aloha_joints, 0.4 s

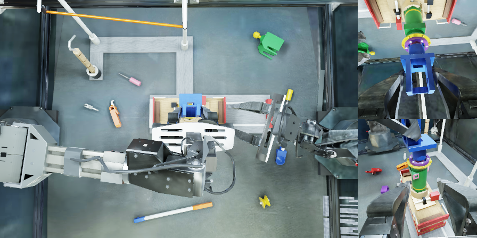R joints 1 -21 64 33 -35 -26, 58 -100 197, 28 94 -22, 96 -28 3, 38. L joints -5 28 -36 30 101 89, 67 -11 246, 51 2 -86, 0 100 2, 36. Camera -3 4 857, 8 2 -100, 1 -100 -2
[-0.095, 0.480, -0.623, 0.531, 1.761, 1.553, 0.62, 0.014, -0.372, 1.115, 0.582, -0.605, -0.457, 0.67]

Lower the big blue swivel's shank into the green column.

[-0.094, 0.475, -0.569, 0.527, 1.720, 1.530, 0.00, 0.014, -0.372, 1.115, 0.582, -0.605, -0.457, 0.66]
